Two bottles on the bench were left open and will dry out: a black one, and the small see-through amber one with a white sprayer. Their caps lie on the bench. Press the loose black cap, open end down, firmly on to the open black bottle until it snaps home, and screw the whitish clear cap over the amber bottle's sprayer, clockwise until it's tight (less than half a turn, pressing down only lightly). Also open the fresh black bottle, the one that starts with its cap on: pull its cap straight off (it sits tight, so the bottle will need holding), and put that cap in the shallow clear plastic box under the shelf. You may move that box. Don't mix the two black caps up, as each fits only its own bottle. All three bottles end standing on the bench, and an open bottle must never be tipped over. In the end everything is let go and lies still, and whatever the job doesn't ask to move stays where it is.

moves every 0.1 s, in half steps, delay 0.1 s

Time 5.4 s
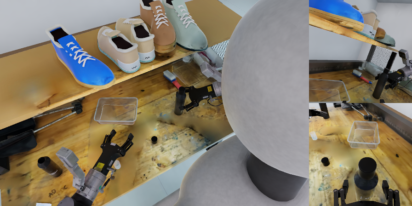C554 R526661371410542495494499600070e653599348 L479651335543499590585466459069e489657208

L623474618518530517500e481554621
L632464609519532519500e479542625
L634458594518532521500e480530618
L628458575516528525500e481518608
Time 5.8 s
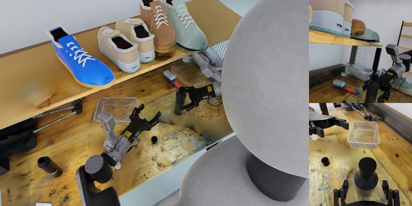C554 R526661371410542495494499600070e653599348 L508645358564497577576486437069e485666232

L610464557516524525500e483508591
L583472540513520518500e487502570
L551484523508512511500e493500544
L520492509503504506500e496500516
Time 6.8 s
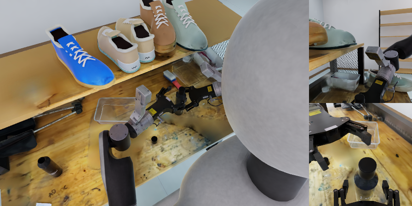C554 R526661371410542495494499600070e653599348 L524642368572500569569500428069e483667248

L541524551e502498539
L526514528e501498523
L508502506
hold
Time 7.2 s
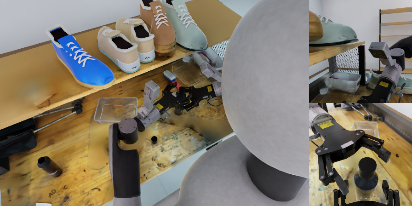C554 R526661371410542495494499600070e653599348 L529644373572500569569500428069e483667252

hold
hold
R500500500500500500460 L500500500500500500460
R500500500500500500460 L500500500500500500460
R500500500500500500460 L500500500500500500460
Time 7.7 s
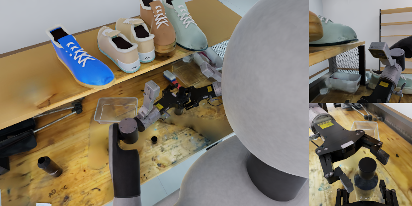C554 R526661370410542494493499600041e653599348 L528644373572500569569500428033e483667252

R500500500500500500460 L500500500500500500462
R500500500500502500460 L501502498499500497474
R499500502500502500460 L504502497499502497477
L504500497500502500477
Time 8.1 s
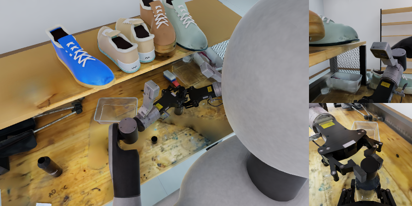C554 R526661370409542495494499600041e653599348 L528644373572500570570500428024e483667252

L503500499500500500477
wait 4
L503488499
L503476499
L501466498
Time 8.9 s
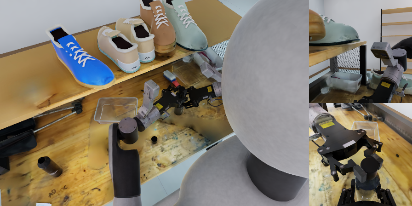C554 R526661370409542495494500600041e653599348 L528644373572502570570498428024e483667252

L501456498
R502504501 L503438499
R504508502 L504420497507502499490e479492527
R506512501 L505428498510502498490e482492522
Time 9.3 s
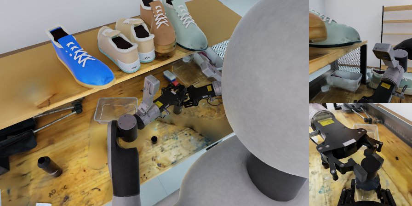C554 R526660370409542495494499600041e653599348 L529634372573500569569498427024e482667254

R503504499 L499474502
L491500504
L491500504
L491500504
L494498503
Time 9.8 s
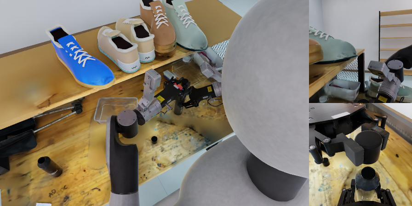C554 R526661370409542495494499600041e653599348 L529632372573500569569499427024e481666256

L496500503
hold
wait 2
L485502490503504520490e468490505
L446506465504508565490e400462510
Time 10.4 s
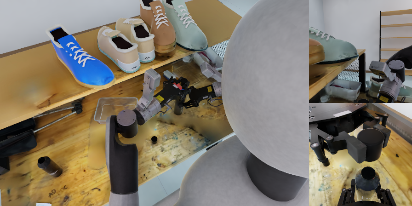C554 R526661370409542495494499600041e653599348 L526634371573509568567508426024e472662257

L401500447503504597490e354430511
L401488456503498579490e378430503
L450488480504496536490e442462498
L489496494502498508490
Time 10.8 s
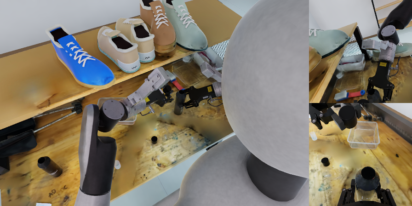C554 R526661370409542495494499600041e653599348 L512633364563537568558536427024e458655258

hold
L503502499
L503504499
L503504499
hold
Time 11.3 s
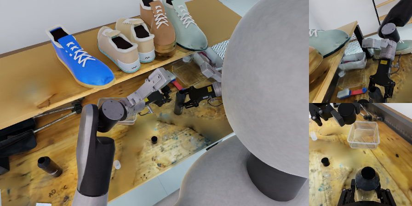C554 R526661370409542495494499600041e653599348 L512633364563537568558536427024e457654257

hold
hold
L476520507497494505490e495496493
L410566520495476522490e484492466
L334616523489458542490e472486438
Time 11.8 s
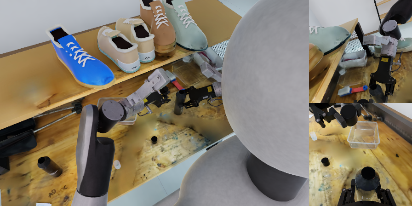C554 R526661370409542495494499600041e653599348 L504638366554542572560540431024e455653253

L293634505486454552490e467478421
L304616486487462550490e470476425
L366576479490476536490e480480448
L444532486494490515490e492490477
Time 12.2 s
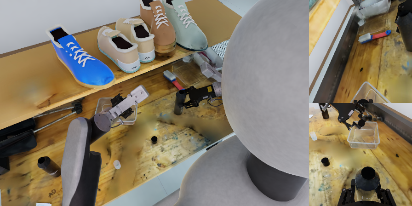C554 R526661370409542495494499600041e653599348 L467661365516560578561556444024e450650243

L488506496
hold
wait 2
L492518516499488497490e514514512
L485556549496466495490e545540547
